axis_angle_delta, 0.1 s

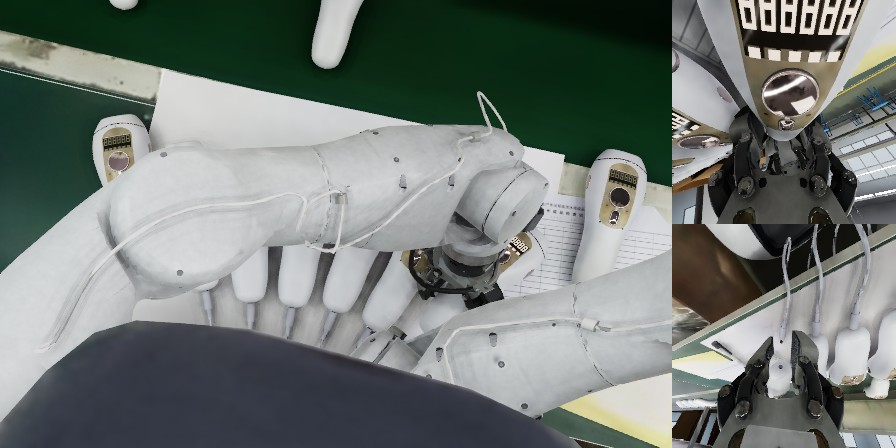R 190 -89 39, 10 -5 -99, 46 89 0, 24. L 275 -145 49, -39 -14 -91, -46 -83 32, 54. Camera 190 -10 974, 16 4 -99, 24 -97 0

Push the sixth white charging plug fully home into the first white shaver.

right position: 0.0 0.0 0.0; gripper: 2.4
left position: 0.2 0.2 -0.1; rotation: 0.57 -0.80 -0.18 0.6; gripper: 4.0
